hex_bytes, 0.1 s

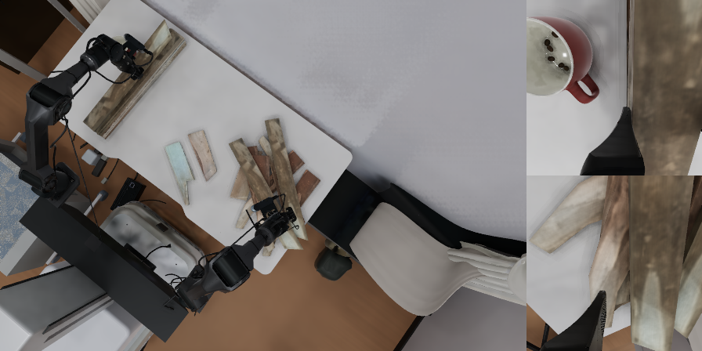R 44 1345 -59, 2 100 1, 90 -2 44, 99. L -493 1318 505, -1 100 3, 79 2 -61, 61. Camera 1443, 0 100 8, 100 0 0

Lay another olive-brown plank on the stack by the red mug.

7F48118028008007EA000800800800800800800C9D
